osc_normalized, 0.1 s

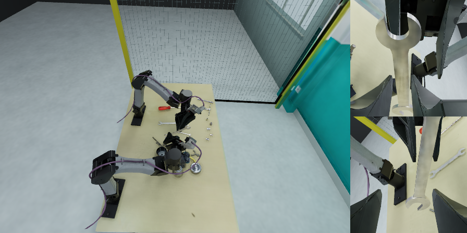R 315 -26 262, 2 100 -1, 69 -2 -72, 55. L 349 22 266, 4 -100 -2, -66 -4 75, 20. Camera 371 -534 1057, -6 63 -77, 100 10 1

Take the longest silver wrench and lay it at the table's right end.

[0.003, 0.000, 0.001, 0.000, 0.000, 0.000, -0.26, 0.000, 0.000, 0.000, 0.000, 0.000, 0.000, 1.00]
